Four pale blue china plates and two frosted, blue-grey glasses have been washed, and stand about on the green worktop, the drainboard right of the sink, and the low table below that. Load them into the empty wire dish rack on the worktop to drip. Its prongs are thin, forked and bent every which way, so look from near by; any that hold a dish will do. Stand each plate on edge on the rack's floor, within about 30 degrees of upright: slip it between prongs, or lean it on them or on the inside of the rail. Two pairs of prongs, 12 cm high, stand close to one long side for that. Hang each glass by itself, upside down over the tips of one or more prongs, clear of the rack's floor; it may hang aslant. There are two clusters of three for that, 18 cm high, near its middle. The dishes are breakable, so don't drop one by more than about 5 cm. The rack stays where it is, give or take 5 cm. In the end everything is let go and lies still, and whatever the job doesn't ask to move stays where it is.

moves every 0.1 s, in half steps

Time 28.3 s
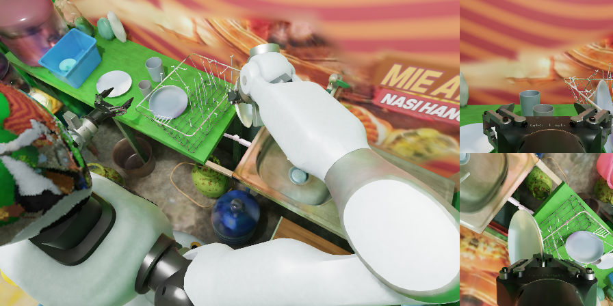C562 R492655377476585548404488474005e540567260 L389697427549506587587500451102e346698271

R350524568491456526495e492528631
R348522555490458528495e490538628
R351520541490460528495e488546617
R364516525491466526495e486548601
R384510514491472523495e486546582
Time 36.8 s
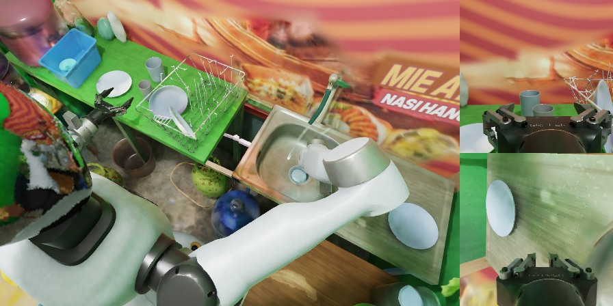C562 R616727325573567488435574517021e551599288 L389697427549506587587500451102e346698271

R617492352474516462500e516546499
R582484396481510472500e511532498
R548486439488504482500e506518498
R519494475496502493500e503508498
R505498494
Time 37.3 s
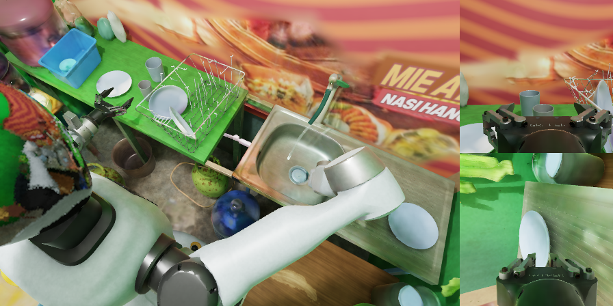C562 R630725306583551476451586511021e553606288 L389697427549506587587500451102e346698271

R504498499
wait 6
R506510498
R512520497
R515528494
R515524494
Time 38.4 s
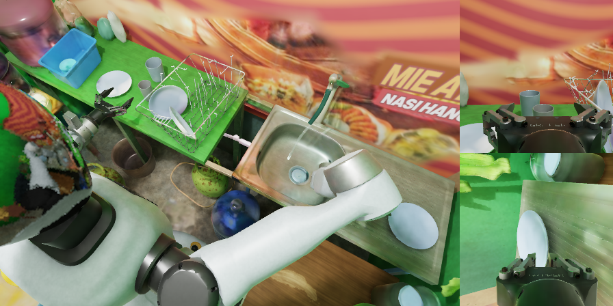C562 R633728306583551476450586511021e553609288 L389697427549506587587500451102e346698271

R517522496
R518522495
R520524494
R514514495
R515510494
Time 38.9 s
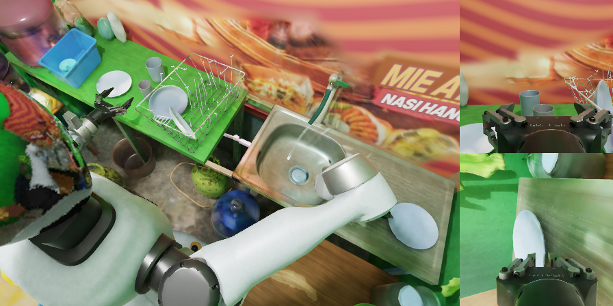C562 R637733305583551476450586511021e554613289 L389697427549506587587500451102e346698271

R523510494
R520510491
R522508490
R523508491
R522506490e498510508
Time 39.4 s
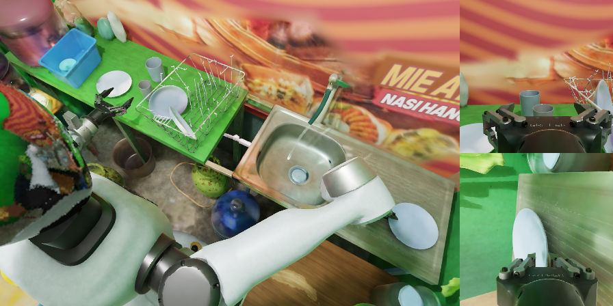C562 R642735303583551476450586512021e555616288 L389697427549506587587500451102e346698271

R513504494499500498478e497506509
R504500499499498498478
R499500503499498498486
R499498503499500498495
R501498502499500498495
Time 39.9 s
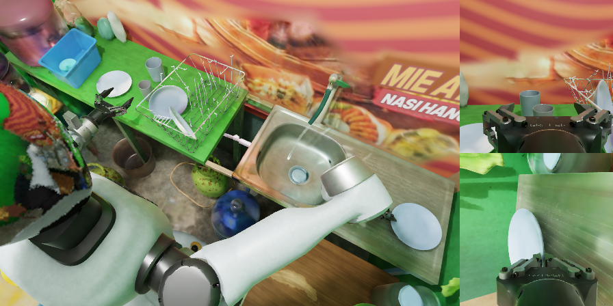C562 R643736303583551476450586511005e554616289 L389697427549506587587500451102e346698271

R501498502500498500495
R501482502
R499470498
R502446499
R501432497
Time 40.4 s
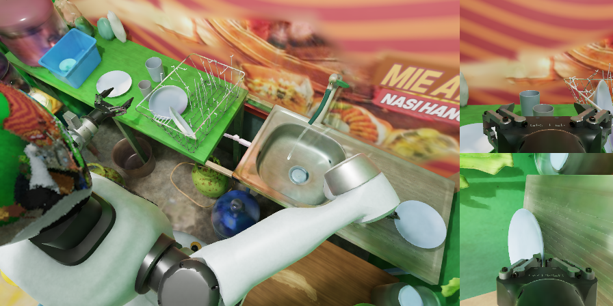C562 R643728303583551476450586511005e554611288 L389697427549506587587500451102e346698271

R502452499
R499484498
R498502494
R499502496
hold
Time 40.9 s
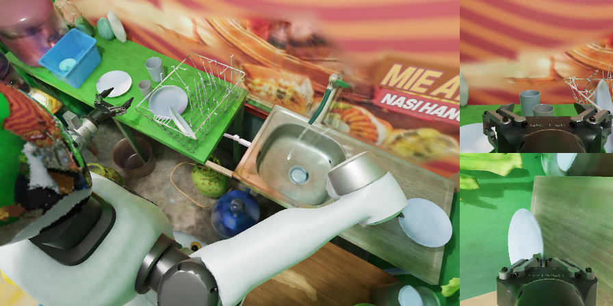C562 R643724303583551476450586511005e554606286 L389697427549506587587500451102e346698271

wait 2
R489498505503502501495e500496500
R456492528510508508495e497478495
R409480562521512517495e493452486
R364458599530512526495e486428476
R325436619532510534495e481412465
